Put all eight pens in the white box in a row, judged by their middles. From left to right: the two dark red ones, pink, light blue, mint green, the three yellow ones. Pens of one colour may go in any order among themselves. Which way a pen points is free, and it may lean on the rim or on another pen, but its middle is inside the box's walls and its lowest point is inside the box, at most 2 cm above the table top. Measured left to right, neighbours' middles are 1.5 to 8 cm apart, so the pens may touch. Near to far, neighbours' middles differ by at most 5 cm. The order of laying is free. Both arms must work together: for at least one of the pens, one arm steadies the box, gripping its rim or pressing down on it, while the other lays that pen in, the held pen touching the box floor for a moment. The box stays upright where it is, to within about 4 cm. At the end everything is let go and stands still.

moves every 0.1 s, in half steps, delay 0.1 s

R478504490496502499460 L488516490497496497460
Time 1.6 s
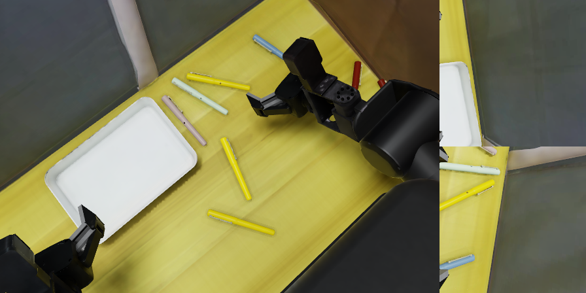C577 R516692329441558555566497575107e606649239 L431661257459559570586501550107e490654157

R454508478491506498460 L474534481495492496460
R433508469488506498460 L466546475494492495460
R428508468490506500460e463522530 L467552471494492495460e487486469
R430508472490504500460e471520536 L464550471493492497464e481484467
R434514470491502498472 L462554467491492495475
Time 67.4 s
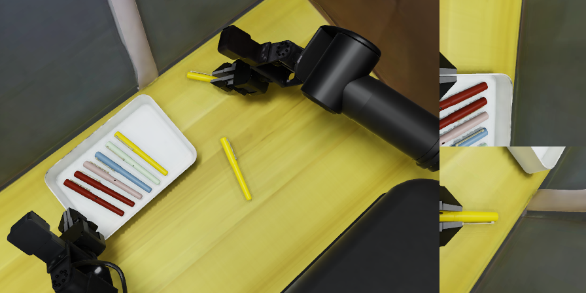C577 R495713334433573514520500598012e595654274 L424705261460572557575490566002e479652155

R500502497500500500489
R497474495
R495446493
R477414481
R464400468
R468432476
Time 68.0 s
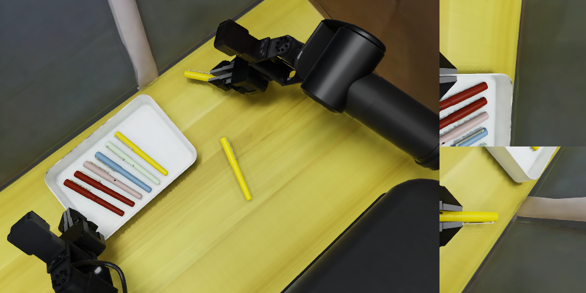C577 R493702330434574513520501598012e594654274 L424705261460572557575490566002e479652155

R483472492
hold
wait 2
R479490481500514500490
R460484460499526502490
R458484456498518506490
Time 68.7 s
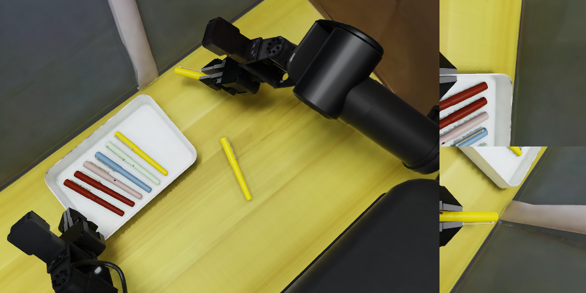C577 R488696327435574519527499596012e590655272 L424705261460572557575490566002e479652155

R461492459499518504490
R460498455499524502490e457510448
R448496440496520505490e456506449
R455502448497520503490
R450510444497522503490
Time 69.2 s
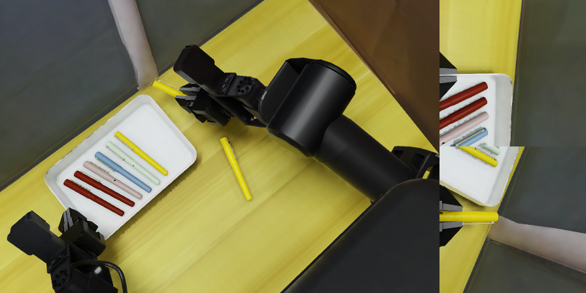C577 R477694317438572531545500589012e579658259 L424705261460572557575490566002e479652155

R450514441497522503490
R455524448499520502490
R456532452499520502490
R456538449496520502490
R463550457497516500490
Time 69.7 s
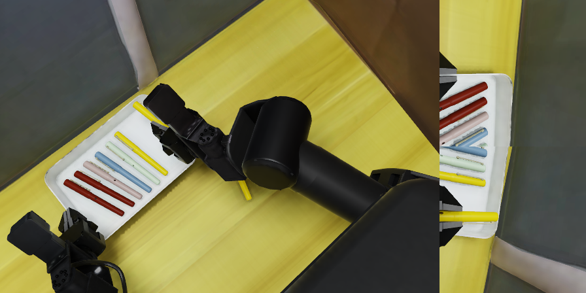C577 R466699304444571543563502578012e573658254 L424705261460572557575490566002e479652155

R471562466500512500490
R480550477500508500490
R490538484e498500524
R492530494e502500532
R500528500
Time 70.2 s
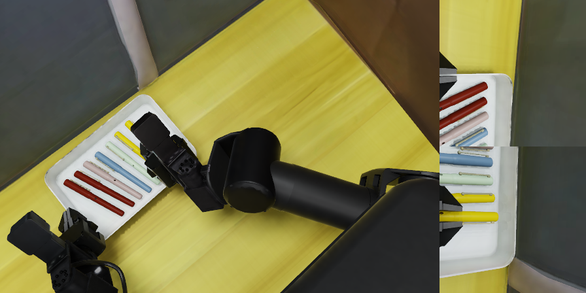C577 R460710298447570547569504572012e571658256 L424705261460572557575490566002e479652155

R500518500
R500508500500500500514
R503506500498500499508e503500518
R503506500498500499506e503500518
R502502504
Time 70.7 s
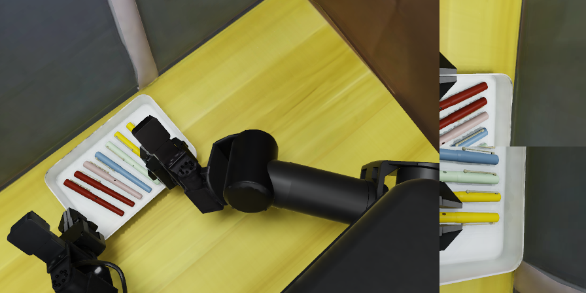C577 R460713297447571547569504572020e571658259 L424705261460572557575490566002e479652155

hold
hold
R500472500
R500446500
R507410501500500503513
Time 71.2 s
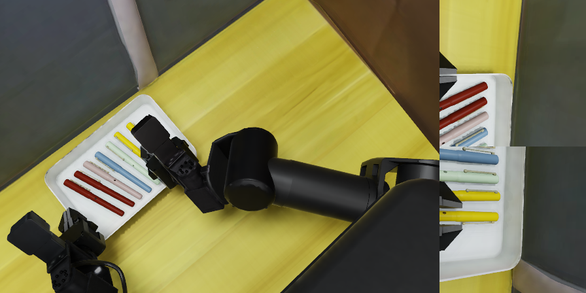C577 R460710297448571547569503572020e572658261 L424705261460572557575490566002e479652155

R517394498500500503513e517498527
R531398497500502503509e528498533
R539410496
R525450494
R508484499
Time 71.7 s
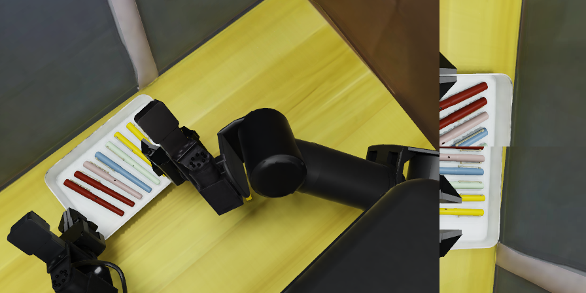C577 R466688296447571547569504572031e576658264 L424705261460572557575490566002e479652155

hold
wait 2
R510504498498502499500e507500501
R532520495495510496500e527498499
R561540488491520495500e549496493
R591558473485528490500e568492488
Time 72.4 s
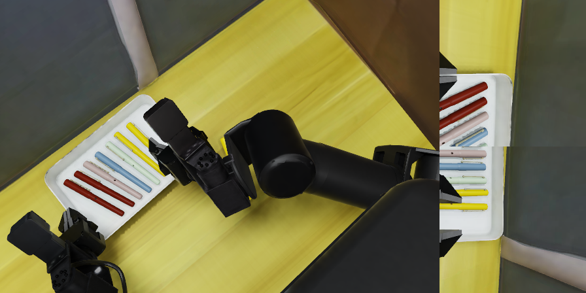C577 R471689296451572549574504567031e580658263 L424705261460572557575490566002e479652155

R613568462480532486500e578488486
R625570457478534482500e578484486
R626566455481532479500e571482488
R605550459484526482500e557482490
R568530470487516487500e535488495
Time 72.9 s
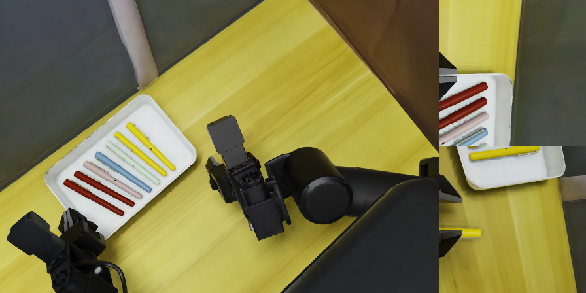C577 R500705288476585547591502542031e597655261 L424705261460572557575490566002e479652155

R527512486494506495500e514494498
R505502497
hold
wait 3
R495520503500496500500
R491540508500494500500
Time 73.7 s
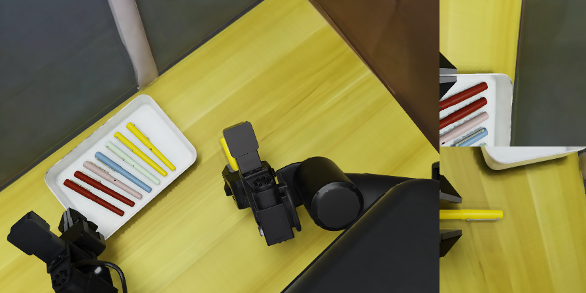C577 R505708285481588544592500538031e601654260 L424705261460572557575490566002e479652155

R497536510
R501522506
R499510502501500498469e497502485
R500504500500500500469e497502485
R500502500500500500480
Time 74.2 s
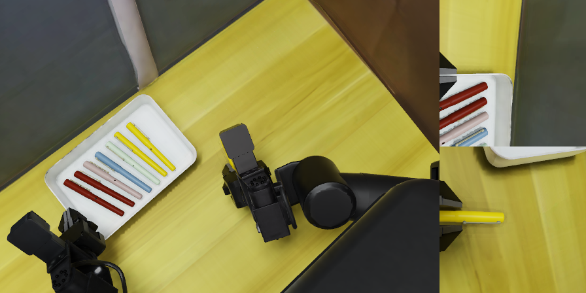C577 R504714286480587544591500541017e600654260 L424705261460572557575490566002e479652155

R502502501500500500489
R502502501500500500489
R502502501500500500489
R499474502
R496446502
R470416515
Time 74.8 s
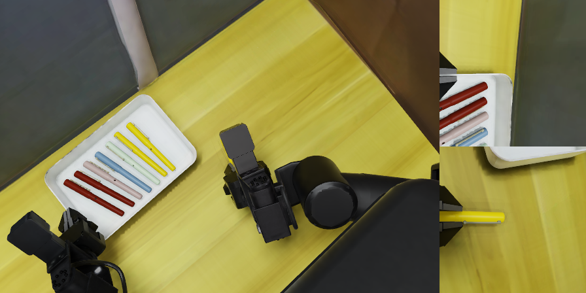C577 R505711286481588544591500541012e600654259 L424705261460572557575490566002e479652155

R447404524
R455434520e451514497
R478474511e479506491
hold
hold
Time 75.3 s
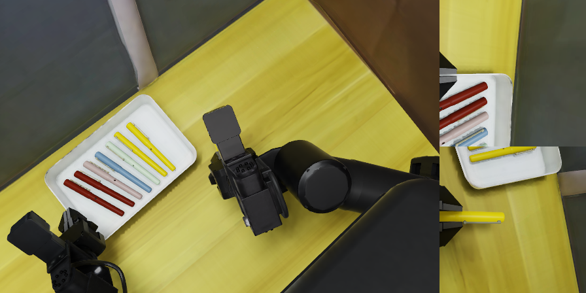C577 R498697289480587544591500541012e592656260 L424705261460572557575490566002e479652155

hold
R474486510500492500490
R448472520502484501490
R435464530503482503490
R434476531503482503490
R431488532503484503490
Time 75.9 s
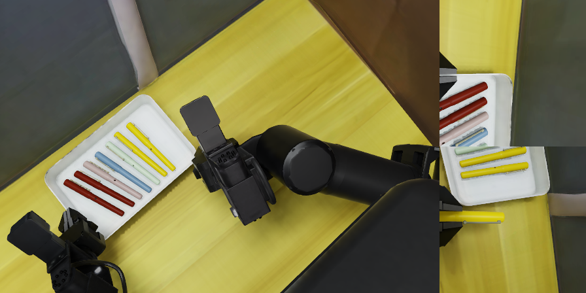C577 R489693292475587542586500551012e584657265 L424705261460572557575490566002e479652155

R428494532504484501490
R450494521502488501490
R453512516502488501490e471490549
R448532520502486501490e470488556
R442540528503484500490
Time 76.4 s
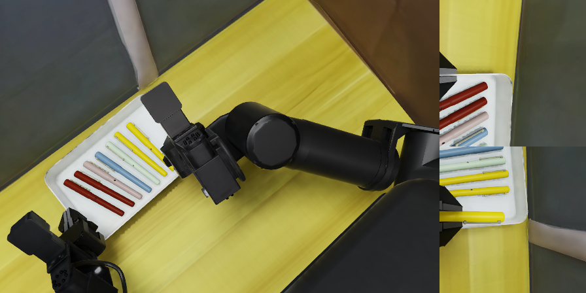C577 R474694297468586539579501561012e573657274 L424705261460572557575490566002e479652155

R464524520503490500490
R478532511501494498490
R482544503500494500490
R485548506e494490526
R489538504501496498490e495490529
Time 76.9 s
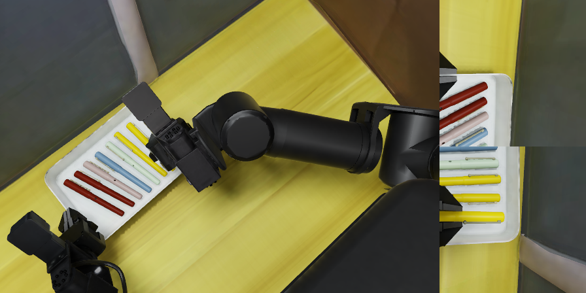C577 R466703300465586537574501567012e568655280 L424705261460572557575490566002e479652155

R494528508
R495522503
R499520502
R498518499
R498518499e499494517
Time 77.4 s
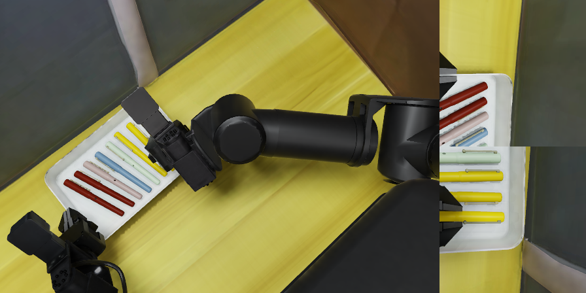C577 R465710301465586538573500568012e567654284 L424705261460572557575490566002e479652155

R498516499e499492520
R500516503
R499514502
R502510501
R502506501
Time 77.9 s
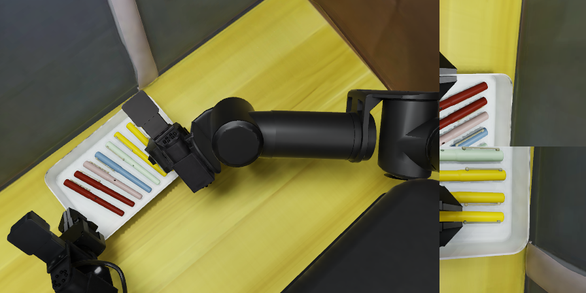C577 R464713301465586537573500568012e567653286 L424705261460572557575490566002e479652155

R503504500
R503504500
R503504500
R501504498
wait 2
R503504500500500500514 L500500500500500500520
R503504500500500500508 L500500500500500500520
R503502500500500500506 L500500500500500500515
hold
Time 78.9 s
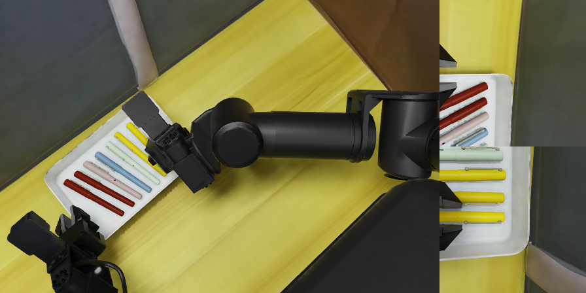C577 R464713301465586538573500568020e567653286 L424705261460572556575490566019e479652155

hold
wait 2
R500472500 L500472500
R500444500 L500444500
R516414505500500503521 L487414482502498501519
R540400511500500503521 L479402460502498501519
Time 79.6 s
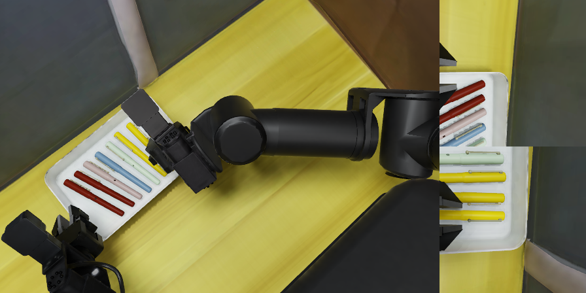C577 R466707301466586537573499568023e568653287 L424698260461573556575490566024e478652155

R559400516500500503515 L469400439500498503513
R564400516 L468402431
R538438513 L475440454
R508476506e510494513 L485478483e494492488
R497496500 Le495494491
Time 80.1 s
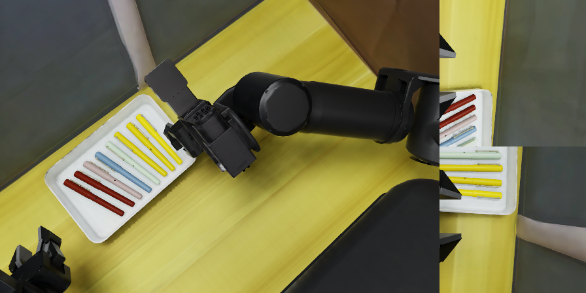C577 R478688303465586538573500568040e578651291 L419678249460572556574490566039e478650152

R497494500
R496494499
R496494499
R497496500
hold
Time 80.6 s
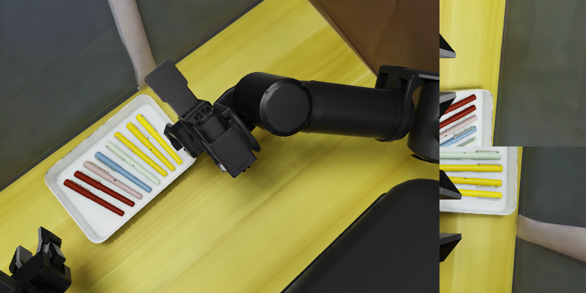C577 R478688303465586538573500568040e579651292 L419679248460573556574490566039e477650151

hold
hold
hold
hold
hold
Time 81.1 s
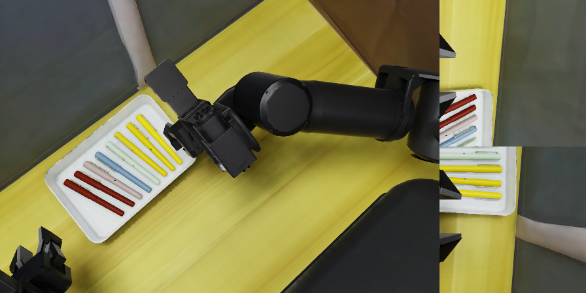C577 R478688303465586538573500568040e578651292 L419679248460573556574490566039e477650151

hold
hold
hold
hold
hold
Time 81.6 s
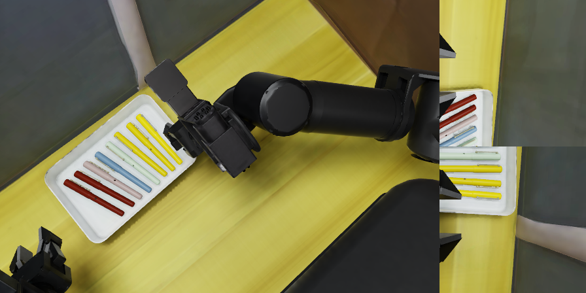C577 R478688303465586538573500568040e578651292 L419679248460573556574490566039e477650151

hold
hold
hold
hold
hold
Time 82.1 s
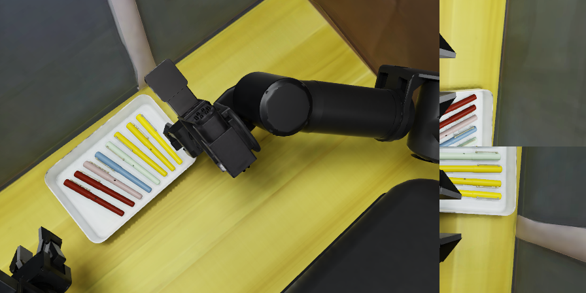C577 R478688303465586538573500568040e578651292 L419679248460573556574490566039e477650151

done
